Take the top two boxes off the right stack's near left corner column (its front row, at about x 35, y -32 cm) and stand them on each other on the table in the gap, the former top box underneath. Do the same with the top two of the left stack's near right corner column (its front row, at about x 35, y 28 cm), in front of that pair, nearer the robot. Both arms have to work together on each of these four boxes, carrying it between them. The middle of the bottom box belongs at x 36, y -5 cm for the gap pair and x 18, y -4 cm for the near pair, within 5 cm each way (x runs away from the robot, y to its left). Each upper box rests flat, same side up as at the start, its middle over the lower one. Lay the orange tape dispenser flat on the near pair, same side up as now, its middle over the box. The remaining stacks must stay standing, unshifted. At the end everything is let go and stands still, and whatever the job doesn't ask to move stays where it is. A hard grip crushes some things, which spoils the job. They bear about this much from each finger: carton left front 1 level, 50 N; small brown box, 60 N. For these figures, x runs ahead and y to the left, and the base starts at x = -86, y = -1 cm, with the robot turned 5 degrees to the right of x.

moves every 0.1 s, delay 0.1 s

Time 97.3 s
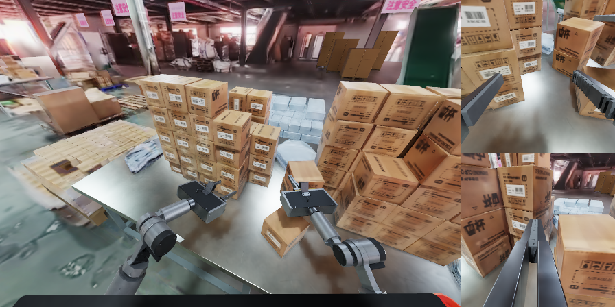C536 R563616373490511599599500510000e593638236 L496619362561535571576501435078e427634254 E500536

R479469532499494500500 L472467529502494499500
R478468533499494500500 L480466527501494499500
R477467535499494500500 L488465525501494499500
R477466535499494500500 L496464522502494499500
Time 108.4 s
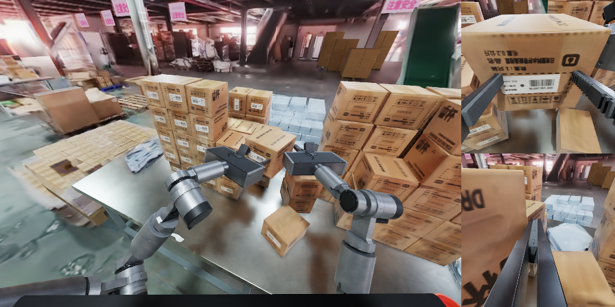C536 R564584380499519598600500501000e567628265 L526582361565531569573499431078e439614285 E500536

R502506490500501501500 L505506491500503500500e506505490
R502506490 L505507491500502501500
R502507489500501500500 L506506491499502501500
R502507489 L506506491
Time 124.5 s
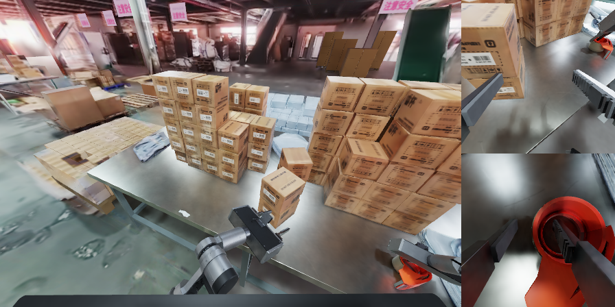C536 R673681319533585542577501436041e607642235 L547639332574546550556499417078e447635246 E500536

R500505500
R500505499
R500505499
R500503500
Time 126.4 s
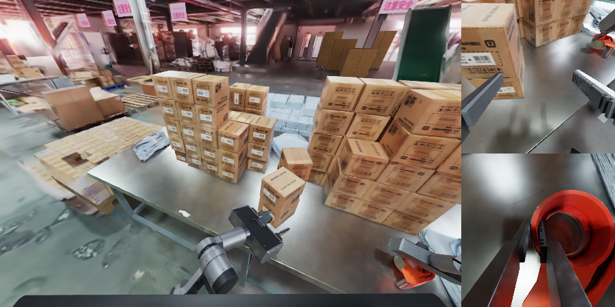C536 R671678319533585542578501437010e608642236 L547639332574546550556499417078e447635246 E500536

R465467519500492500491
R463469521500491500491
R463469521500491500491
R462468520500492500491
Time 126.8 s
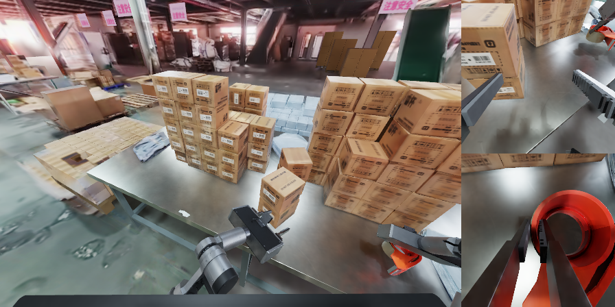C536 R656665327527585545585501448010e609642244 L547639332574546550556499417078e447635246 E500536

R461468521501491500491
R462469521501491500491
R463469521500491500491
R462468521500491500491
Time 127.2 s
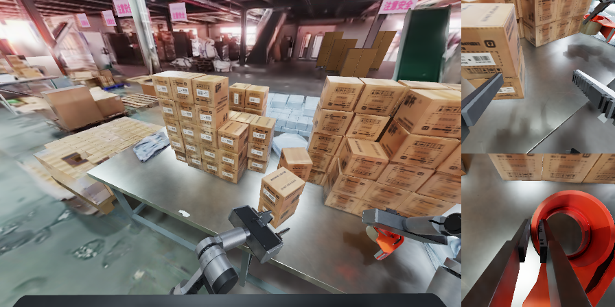C536 R639651336520585549592501460010e609639258 L547639332574546550556499417078e447635246 E500536

R462468521501491500491
R462468521501491500491
R461468521500491500491
R462468521500491500491
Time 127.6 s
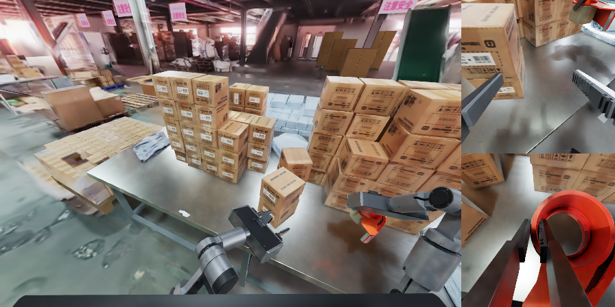C536 R622638345513585551596501473010e607633274 L547639332574546550556499417078e447635246 E500536

R462468521501491500491
R461468521501491500491
R462469520500492500491
R463469519500492500491
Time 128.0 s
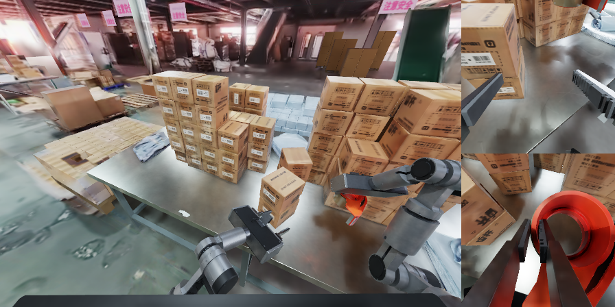C536 R605625354506585553599501487010e602624290 L546639332574546550556499417078e447635246 E500536

R472476515500493500491
R480482511501495500491
R490491505
R497498501
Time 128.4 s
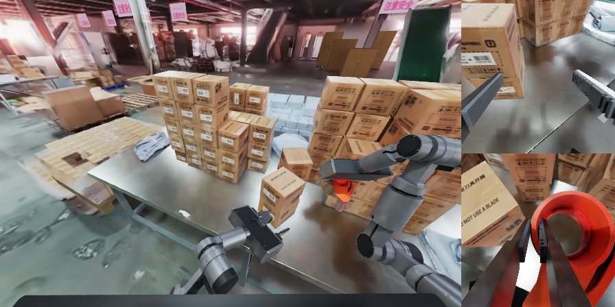C536 R594616359502584554600501496010e597616299 L546639332574546550556499417078e447635246 E500536

hold
hold
R495499503500499500491
R490500505
R488500506500498500491
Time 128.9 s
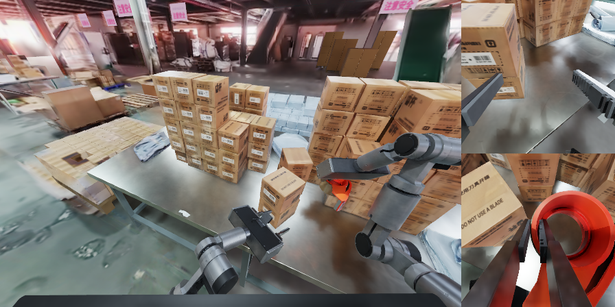C536 R593616360501585553600501496010e596616299 L546639332574546550556499417078e447635246 E500536

R488500506
R489499506500498500491
R488499506500497500491
R488500507
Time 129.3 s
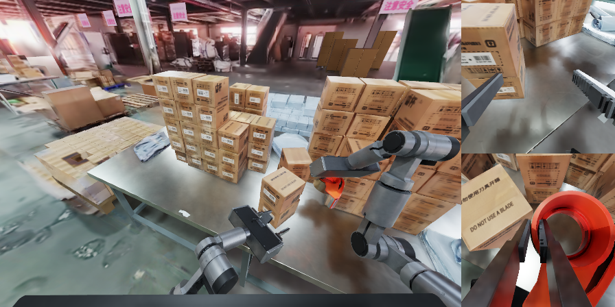C536 R588616362500585553600501499010e593615299 L546639332574546550556499417078e447635246 E500536

R488500506500498500491
R488499506
R488499506500498500491
R488500506500497500491
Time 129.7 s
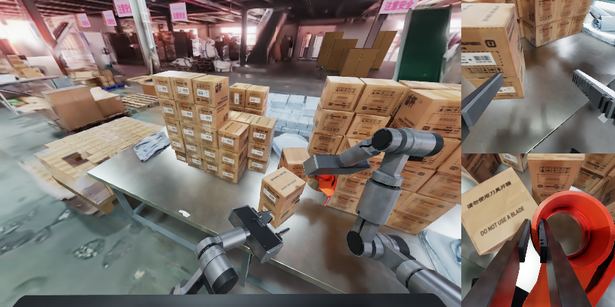C536 R582616365498585553600501503010e589614300 L546639332574546550556499417078e447635246 E500536

R488500506
R488500506500498500491e487498500
R488499506e487498500
R487499506500498500491
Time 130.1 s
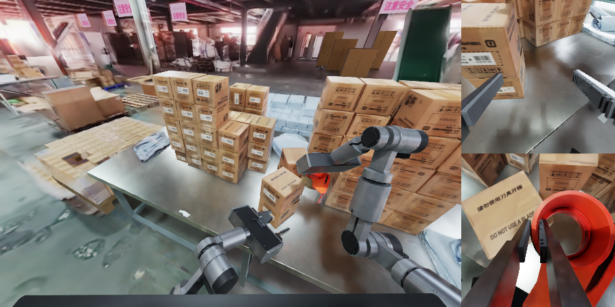C536 R577616368496585553600500506010e586613300 L546639332574546550556499417078e447635246 E500536

R488500507500497500491
R488500507
R488499506500498500491
R488499506500497500491
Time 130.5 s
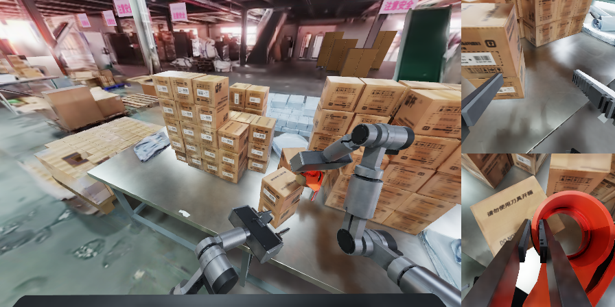C536 R572616370495585552600501509010e583612301 L546639332574546550556499417078e447635246 E500536

R489500506
R488500506501498500491
R488499506
R489499506500498500491
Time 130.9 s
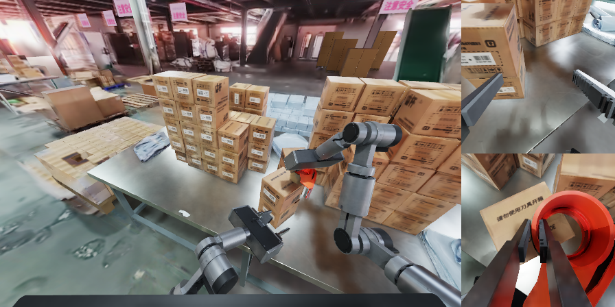C536 R567616373493585553599501513010e580611301 L546639332574546550556499417078e447635246 E500536

R488500506e488496500
R488500506500498500491e487496499
R487500506500497500491
R488499506
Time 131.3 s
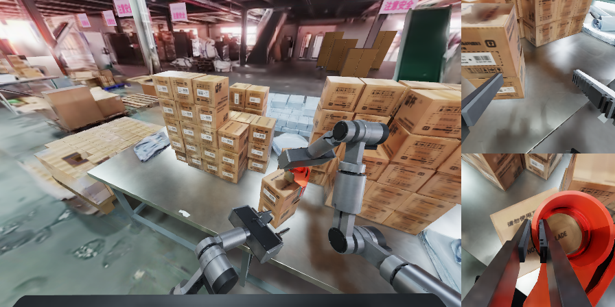C536 R561617376491585552599500516010e576610301 L546639332574546550556499417078e447635246 E500536

R488499506500498500491
R488499506500497500491
R488500506
R488500506500498500491
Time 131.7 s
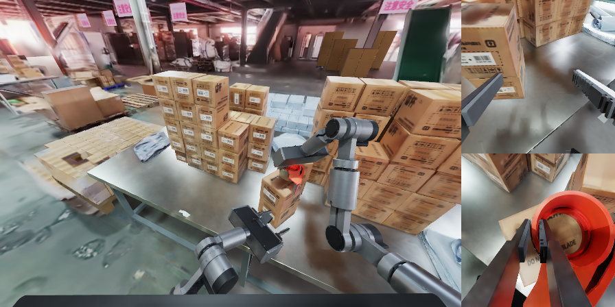C536 R556617379489585552598501519010e574608301 L546639332574546550556499417078e447635246 E500536

R488500506500497500491
R489502506
R490504506500498500491e489499496
R493507504e490503494
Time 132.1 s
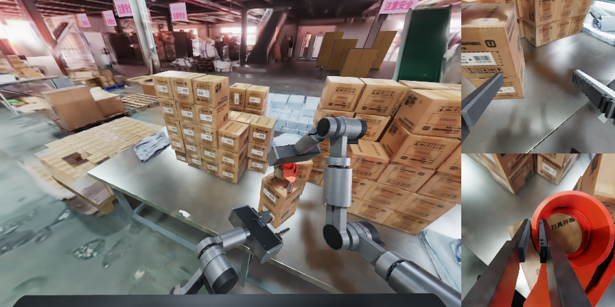C536 R551617381488585551597500522010e572607301 L546639332574546550556499417078e447635246 E500536

R496508501
R498508500
R499504500
R500503500
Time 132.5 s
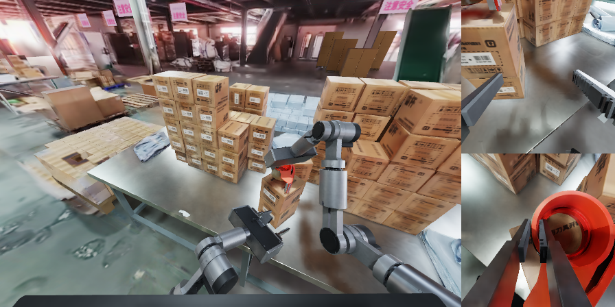C536 R550620382487585551597501523010e569608300 L546639332574546550556499417078e447635246 E500536

R500504501
R500505500
R500504500
R500504500
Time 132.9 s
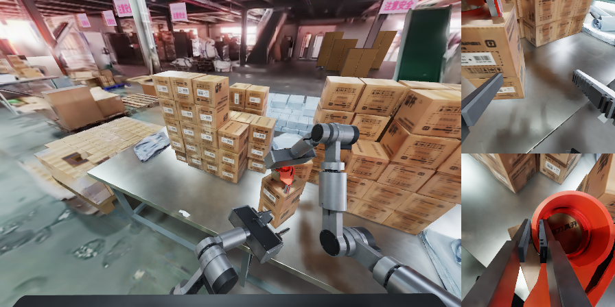C536 R550622382487585551597501523010e569609299 L546639332574546550556499417078e447635246 E500536

R500503500
hold
Re495500497
Re495500497
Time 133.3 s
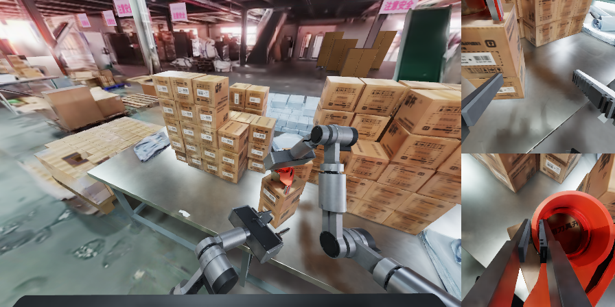C536 R550623382487585551597501523010e569610298 L546639332574546550556499417078e447635246 E500536

hold
hold
hold
R500500500500500500532
R500500500500500500532
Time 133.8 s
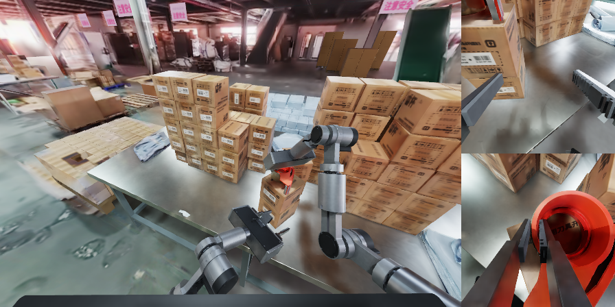C536 R550623382487585552597501523014e569610298 L546639332574546550556499417078e447635246 E500536

R500500500500500500524
R500500500500500500510
hold
hold
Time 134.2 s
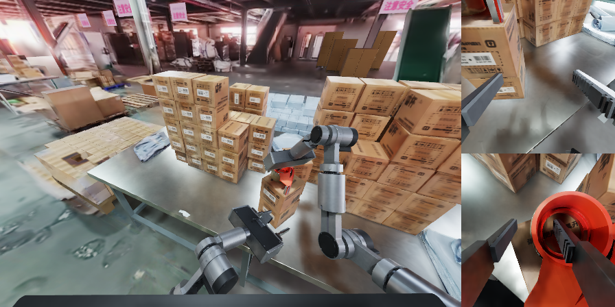C536 R550623382487585552597500523041e568609298 L546639332574546550556499417078e447635246 E500536

hold
R500492500
R500483500
R501472496502500500500
R502465492503500501500
R504467481506500502500
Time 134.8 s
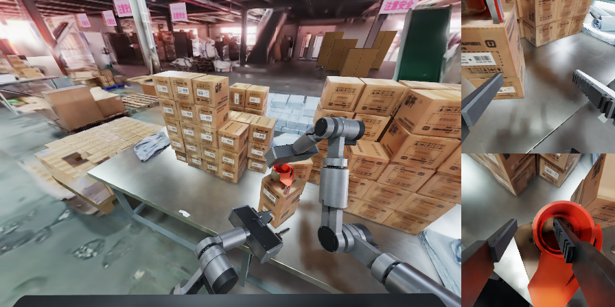C536 R550617381487584552597500523041e568607300 L546639332574546550556499417078e447635246 E500536

R507471470509500502500
R507476468509500502500
R506478470509500502500
R505483477507500502500e495506493
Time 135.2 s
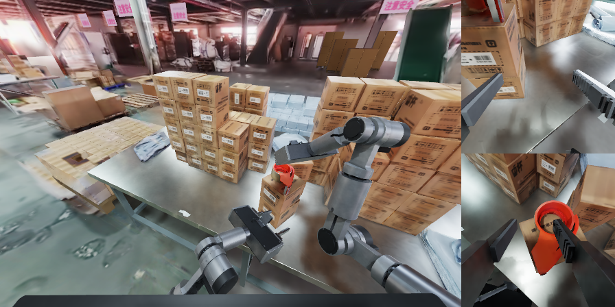C536 R553602369485576564597501523041e568608299 L546639332574546550556499417078e447635246 E500536

R504489484505500501500e494503495
R502495492
R500499498
hold
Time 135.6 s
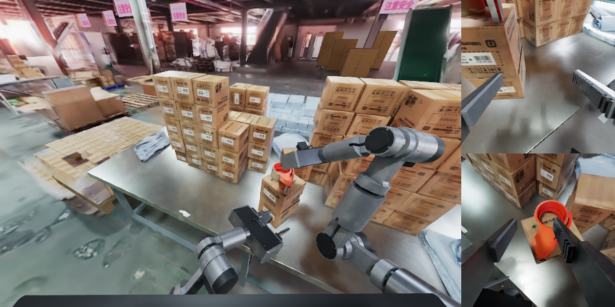C536 R554598363484571568597500523041e566610297 L546639332574546550556499417078e447635246 E500536

hold
hold
hold
hold
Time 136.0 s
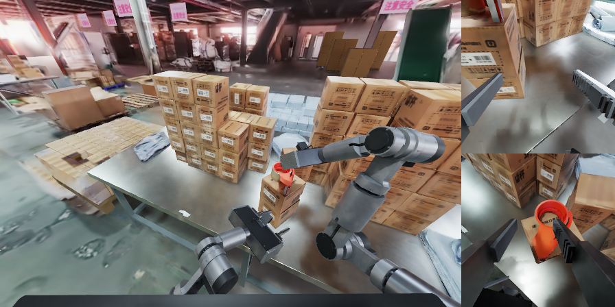C536 R554598363484571568597500523041e566610297 L546639332574546550556499417078e447635246 E500536

hold
hold
hold
hold
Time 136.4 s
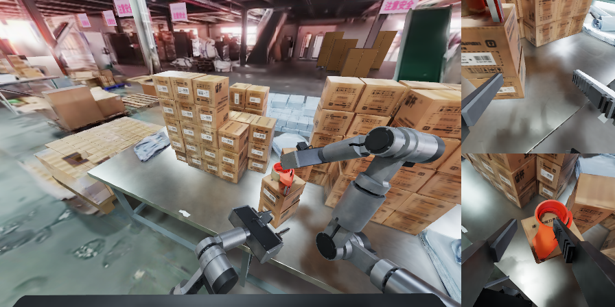C536 R554598363484571568597500523041e566610297 L546639332574546550556499417078e447635246 E500536

hold
hold
hold
hold
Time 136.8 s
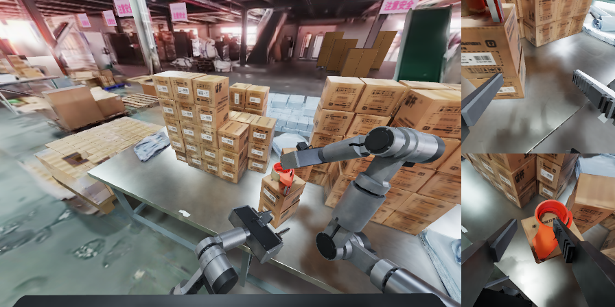C536 R554598363484571568597500523041e566610297 L546639332574546550556499417078e447635246 E500536

done
